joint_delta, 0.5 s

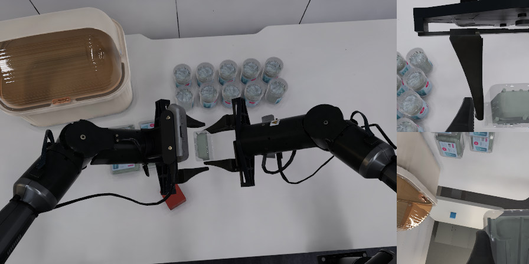R joints 27 89 -57 63 46 71, 269 -13 249, 12 81 -58, -98 0 -20, 55. L joints -27 86 -59 -63 50 107, 261 12 281, 11 -81 -57, -98 1 -20, 77. Camera 85 28 845, 34 -3 -94, -9 -100 0

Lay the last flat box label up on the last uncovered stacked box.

R500500500500500500494 L500500501500498499488
